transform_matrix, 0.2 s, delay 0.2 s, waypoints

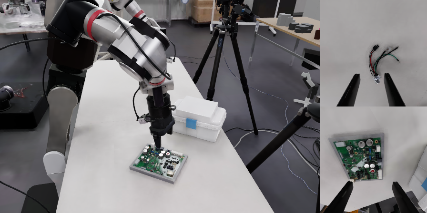R 273 -249 108, 12 -7 -99, 63 78 2, 85. L 331 398 115, 4 0 -100, 1 -100 0, 49. Camera 124 -1061 749, 14 85 -51, 99 -16 0
right matrix: -0.770 0.625 0.125 0.273 0.622 0.780 -0.072 -0.249 -0.142 0.022 -0.990 0.108; gripper: 0.085
left matrix: 0.999 0.006 0.038 0.331 0.006 -1.000 0.000 0.398 0.038 0.000 -0.999 0.115; gripper: 0.049

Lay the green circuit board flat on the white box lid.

right matrix: -0.814 0.565 0.137 0.270 0.557 0.825 -0.091 -0.249 -0.165 0.003 -0.986 0.108
left matrix: 0.999 0.006 0.039 0.330 0.006 -1.000 0.000 0.397 0.039 0.001 -0.999 0.116; gripper: 0.050
